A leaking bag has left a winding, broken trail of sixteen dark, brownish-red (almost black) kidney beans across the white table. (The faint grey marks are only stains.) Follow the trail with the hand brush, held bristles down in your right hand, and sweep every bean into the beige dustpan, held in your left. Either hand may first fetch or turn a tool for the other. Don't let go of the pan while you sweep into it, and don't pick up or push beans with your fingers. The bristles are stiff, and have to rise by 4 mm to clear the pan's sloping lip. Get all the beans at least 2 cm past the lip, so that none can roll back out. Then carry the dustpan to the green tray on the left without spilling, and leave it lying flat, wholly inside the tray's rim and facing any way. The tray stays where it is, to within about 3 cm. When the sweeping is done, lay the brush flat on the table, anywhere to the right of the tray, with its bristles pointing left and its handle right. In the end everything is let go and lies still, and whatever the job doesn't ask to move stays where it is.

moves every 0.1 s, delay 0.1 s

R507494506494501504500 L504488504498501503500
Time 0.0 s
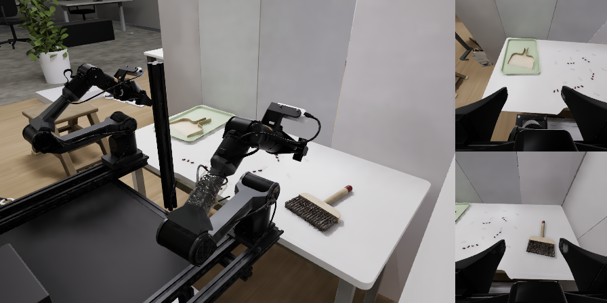C529 R540606448558551564576497435100 L422612549552563558577495436100

R513487511488503509500 L507477509496501507500
R530483525480505516492 L519460523494502512493
R544483536475507521492 L529451534492503515493
R555495542474508522489 L539455547491504516492
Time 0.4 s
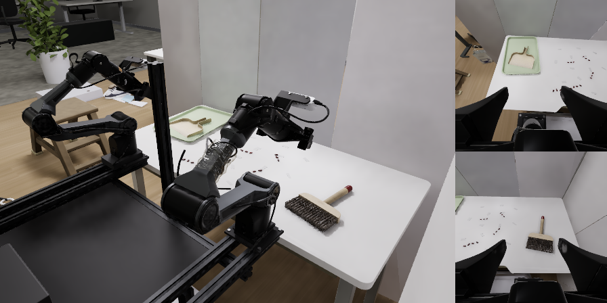C529 R546602453552567553574496432095 L425604553546571553577498436095

R560506544476506521493 L544462556491504516495
R558521542479504521490 L547477561491506514493
R556531537480505520493 L551488563490506512495
R553541531482505519490 L549502564490505511493
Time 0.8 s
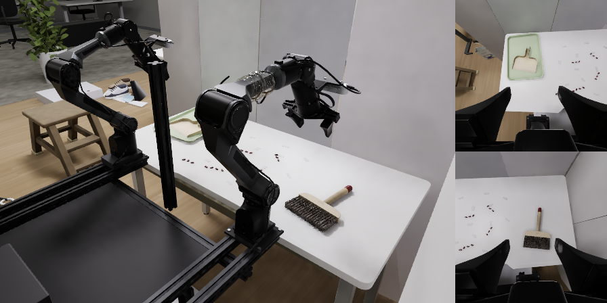C529 R565605467535589529569496428082 L439593571533584543574506433086

R550547528483505518493 L548510564490504510495
R546553522485505517491 L545521563491504509493
R543557518486505516494 L544529562491504508495
R538562512487505516491 L540537559491504508493
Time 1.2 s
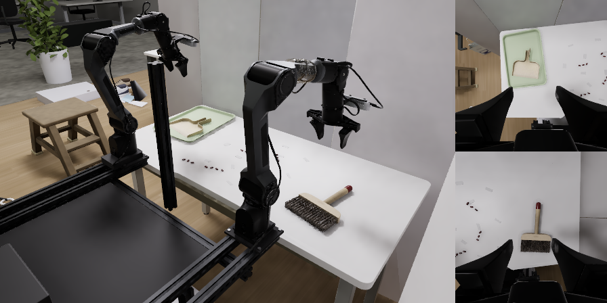C529 R582622476515598509566497425071 L455598592522593531570507429077

R534565509487504516493 L537543557491504507495
R528568504488504516490 L533551553491504506493
R524569500489504516493 L529555549491504506495
R515560497492503512495 L526560545491504506493
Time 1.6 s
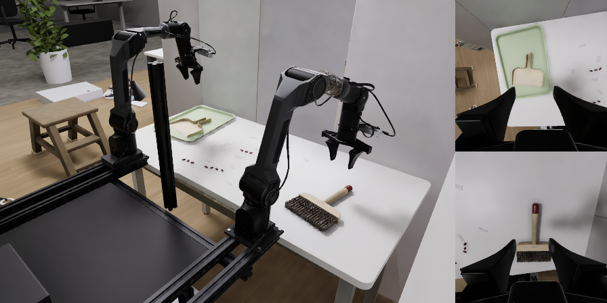C529 R593644479497600495562498422059 L466613610513597520567506426068

R507550496495501508500 L523563542492504505495
R502528497498500503500 L518568536492504505493
R503513500 L515571532492503504500
R503504500 L512573528492503504493
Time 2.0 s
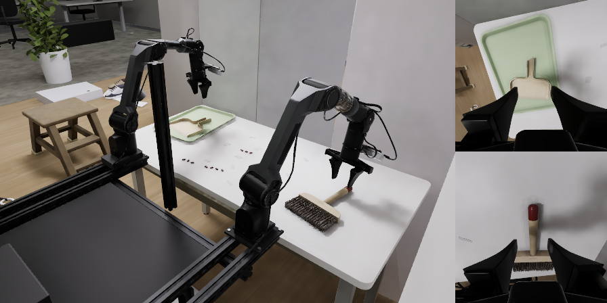C529 R595659478487599488561498421056 L473636623505599509563504423060

R502503499 L510574525492503504495
R501502499 L507549516494502502500
R501502499 L504523508497501500500
R501502499 L503503502
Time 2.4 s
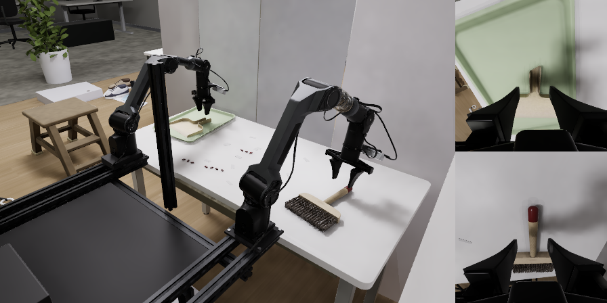C529 R595659478488599489561498421056 L475658630500600501561501421054

R501502499 L504497502
L504497501
L503497501
L502498500
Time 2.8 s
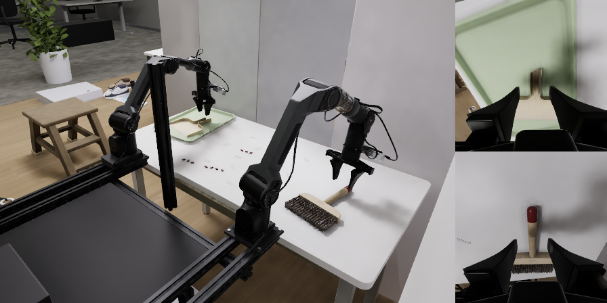C529 R596660478488599489561499421056 L475658630501600501561500421054

hold
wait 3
R499504500 L500504500
R499509499 L500508500500501500500
R499518498500500500491 L501517500500502500492
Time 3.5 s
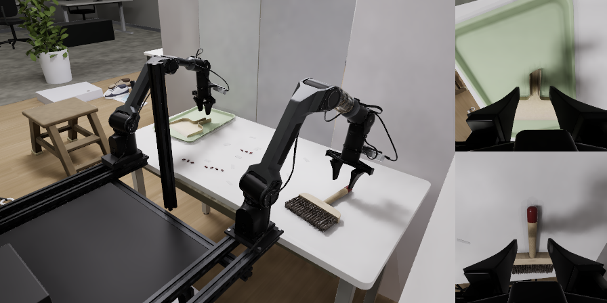C529 R595660478488599489561499421056 L476658630501600501561500421054

R499526498500500500491 L501526499500503500492
R500527498500500500492 L501531499499503501492
R500525498 L500531498
R500519499 L500525498
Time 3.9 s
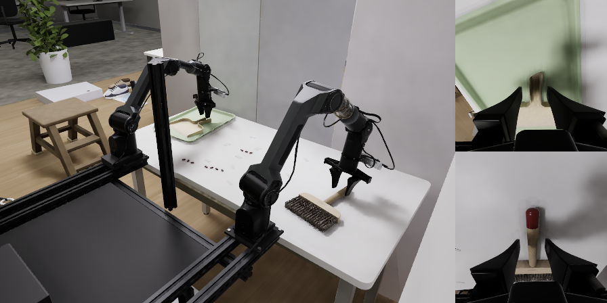C529 R595668477487599489561499421045 L476664631501600501559500419044

R500515499 L500520498
R500508500 L500514498
R500504500 L499510498
R500504500500500500460 L499507498500501500460
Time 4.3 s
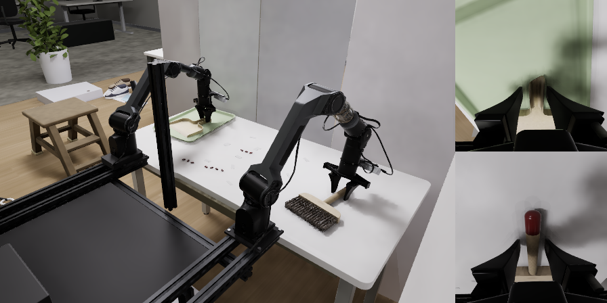C529 R595672477487599489561499421044 L476668631501600501559500419043

R500504500500500500460 L499506497500501500460
R500503499500500500471 L499506497500500500471
R500503498500500500481 L499505498500500501474
R500503498500500500481 L498505498499500501474
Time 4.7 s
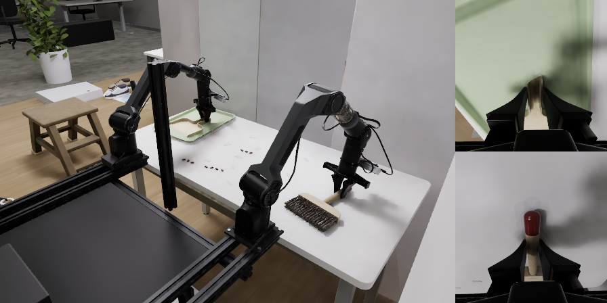C529 R594672477487599490561499421020 L476669631502600501558500419026

R500503498499500500481 L498505499499500501474
R500503499 L498504499
R500503499 L498504499
R500503499 L499504499
R500503499 L499504499
R500495499 L499495499
R500487499 L498487499
R496481496500506500490 L490476496500492500490
R492474494500513500490 L483465494500484499490
R485477489500526500490 L470464485500472498490
R478483487501536501490 L462465482500463497490
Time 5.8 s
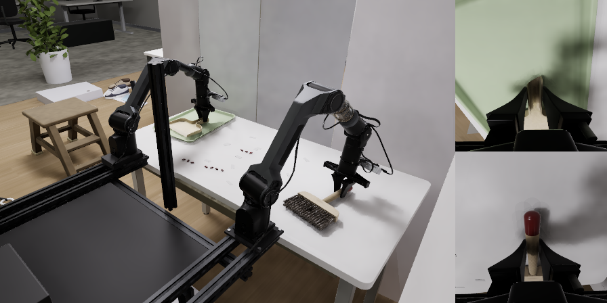C529 R594669476488599490555499417020 L473666628500600499565499424026

R474489485501543501490 L457472476500458497490
R475492487501545500490 L459476475501456497490
R477492488502545499490 L460478470501456497490
R478492489502545499490 L461480467502456497490
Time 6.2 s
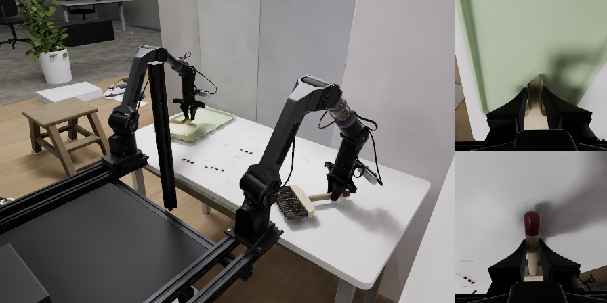C529 R585668469483598495514497401020 L457661619500600496591499459026

R478493489502546499490 L462482462502456497490
R478493489502546499490 L462485459502455497490
R483499491502538499490 L464488456502455497490
R487504494502531499490 L465490454502455497490
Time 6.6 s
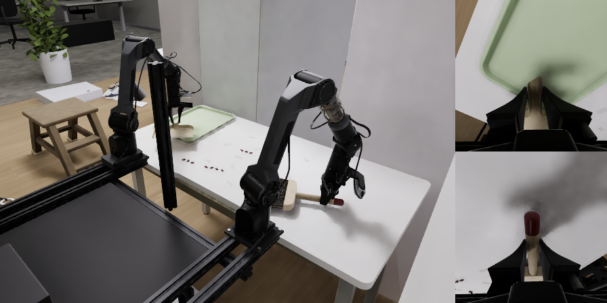C529 R577669464483599502466497406020 L442659604501600495600500506026

R494508499502518499490 L466493451503456498490
R499509502502510498490 L467496448503456498490
R502505504502504499490 L470500446502456499490
R502502503 L471502444502455499490
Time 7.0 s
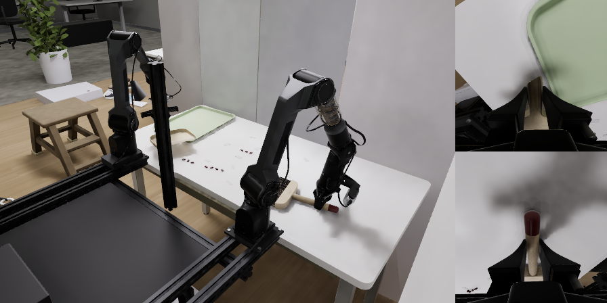C529 R573671462485599506448497414020 L428660586502600495586501551026

R502501503501502499525 L476507448502459499490
R502501503501502499525 L480512453502463499490
R502501503501502499520 L489517473503476499490
R501501503 L496521491504486498490
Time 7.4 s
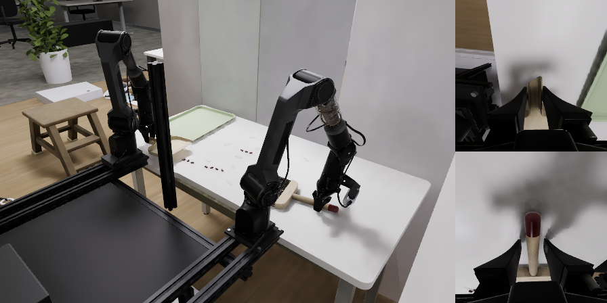C529 R574672462485599507448498415042 L418664567502600494558503582026

R500501503503501504500 L501518504504493498490
R500500503505501509500 L503516507504497499490
R499498503510500517500 L503508507503498499490
R498496503514499523500 L502504508503499499490
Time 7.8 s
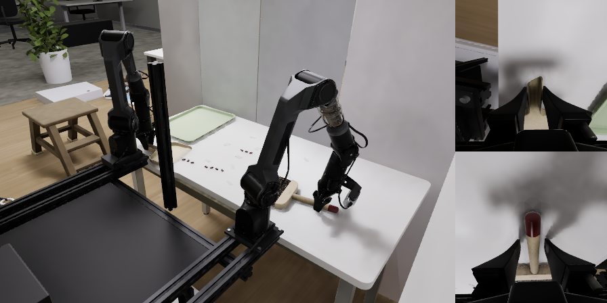C529 R574671463480597511446498416043 L417669564504600496550502587026

R497494504517499526500 L502503508503499499514
R496493504518499528500 L502503508503499499505
R496494504512498519500 L502503508503499500500
R496495504507498510500 L502499506
